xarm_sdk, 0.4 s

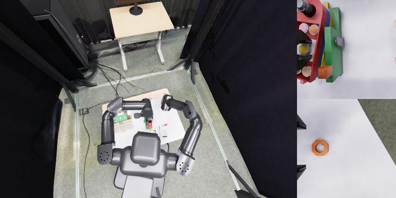R 485 -163 84, -1 1 -100, -99 16 1, 58. L 354 -11 105, 1 -8 -100, 97 24 -1, 19. Camera 66 -6 1294, 38 2 -92, 8 -100 2
right.set_servo_cartesian([485.0, -163.0, 84.5, 179.6, 0.3, -99.5])
right.set_gripper_position(474)
left.set_servo_cartesian([353.9, -11.4, 105.4, -179.3, 4.7, 103.8])
left.set_gripper_position(155)

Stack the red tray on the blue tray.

right.set_servo_cartesian([484.9, -162.7, 84.5, 179.6, 0.4, -99.5])
right.set_gripper_position(469)
left.set_servo_cartesian([353.6, -11.6, 105.4, -179.4, 4.5, 89.9])
left.set_gripper_position(101)
